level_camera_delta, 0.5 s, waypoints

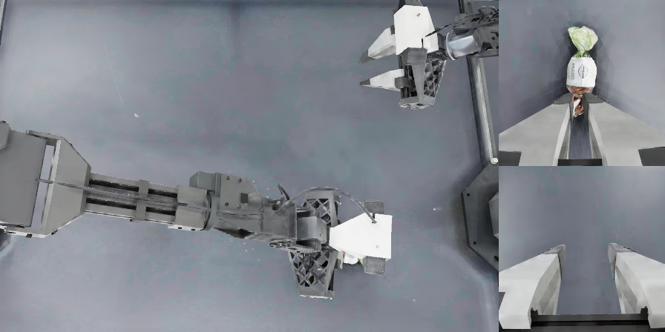R 202 734 374, -68 73 9, -4 -16 99, 32. L 147 796 89, 49 87 -9, -11 -4 -99, 7. Camera 810, 2 96 28, 100 -2 0

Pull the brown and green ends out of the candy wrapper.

R500500500500500500499 L482463577495497502495
